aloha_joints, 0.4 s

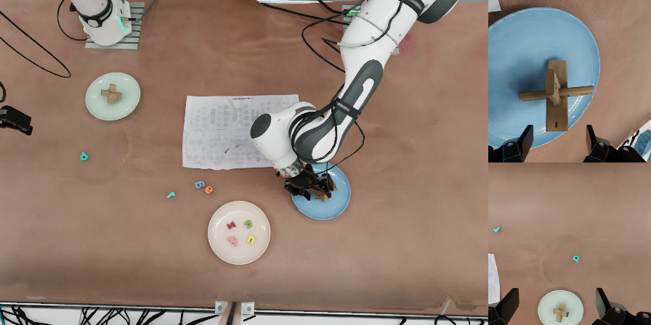R joints 3 9 0 -88 -1 95 5, 598 -494 403, -4 -1 -100, -4 -100 1, 88. L joints -22 49 -16 -82 59 112 120, 663 257 74, 31 57 -76, 0 80 60, 66. Camera 876 25 1043, -31 0 -95, -1 100 0
[-0.383, 0.861, -0.274, -1.425, 1.026, 1.960, 2.097, 0.74, 0.050, 0.151, 0.007, -1.530, -0.011, 1.651, 0.088, 1.00]

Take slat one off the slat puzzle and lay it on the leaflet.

[-0.360, 0.852, -0.274, -1.477, 1.035, 2.018, 2.064, 0.75, 0.050, 0.151, 0.007, -1.530, -0.011, 1.651, 0.088, 0.99]
